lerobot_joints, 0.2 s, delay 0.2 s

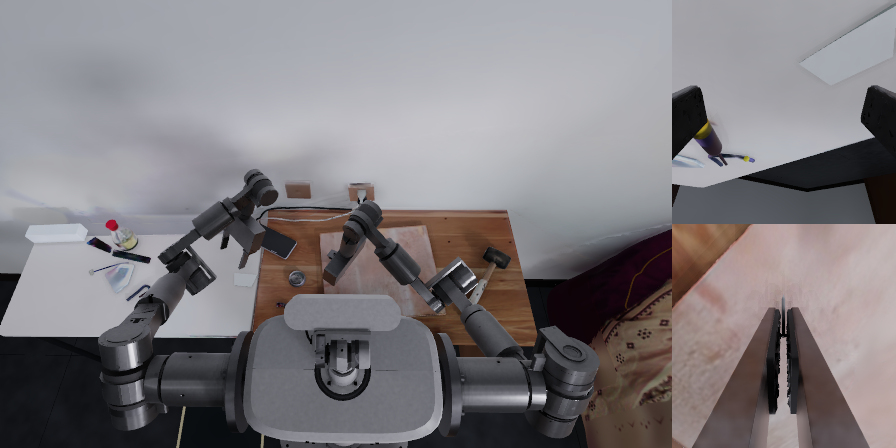R joints 149 -105 -129 -71 32 116 -3, 407 13 51, 7 11 -99, 83 -56 -1, 3. L joints -135 -83 145 -81 -46 132 -11, 452 371 78, -36 35 -87, -71 -71 0, 93. Camera -123 -4 1251, 51 3 -86, 2 -100 -2
{"right_j1.pos": 148.7, "right_j2.pos": -105.0, "right_j3.pos": -129.2, "right_j4.pos": -71.3, "right_j5.pos": 32.4, "right_j6.pos": 115.6, "right_j7.pos": -2.8, "right_grip.pos": 3, "left_j1.pos": -135.2, "left_j2.pos": -82.9, "left_j3.pos": 145.1, "left_j4.pos": -80.6, "left_j5.pos": -45.8, "left_j6.pos": 132.1, "left_j7.pos": -11.0, "left_grip.pos": 99}

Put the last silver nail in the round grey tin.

{"right_j1.pos": 149.5, "right_j2.pos": -113.6, "right_j3.pos": -132.1, "right_j4.pos": -61.4, "right_j5.pos": 31.6, "right_j6.pos": 101.5, "right_j7.pos": -6.5, "right_grip.pos": 0, "left_j1.pos": -135.2, "left_j2.pos": -82.6, "left_j3.pos": 145.2, "left_j4.pos": -80.5, "left_j5.pos": -45.7, "left_j6.pos": 132.1, "left_j7.pos": -10.6, "left_grip.pos": 100}
